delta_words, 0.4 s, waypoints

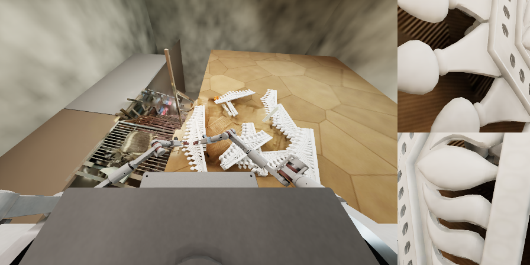R -10 812 471, -53 79 30, 84 44 31, 78. L -126 814 465, 43 80 43, 90 -43 -9, 78. Base. Camera 955, 0 81 59, 100 0 0

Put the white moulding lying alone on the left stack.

R right 0 tipaway 0 close 2 L tipaway 0 B518509500
